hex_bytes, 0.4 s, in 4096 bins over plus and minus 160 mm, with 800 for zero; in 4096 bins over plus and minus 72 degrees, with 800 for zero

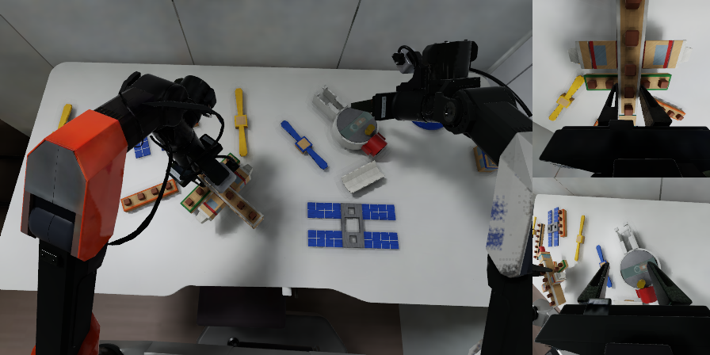R 215 565 355, -48 73 48, 87 36 33, 61. L -124 614 206, 20 97 -17, -66 0 -75, 31. Camera 690, 0 95 32, 100 0 0

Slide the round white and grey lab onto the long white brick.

8B17C7A2B7FC8B55715B28067FD7FF800800800FFF
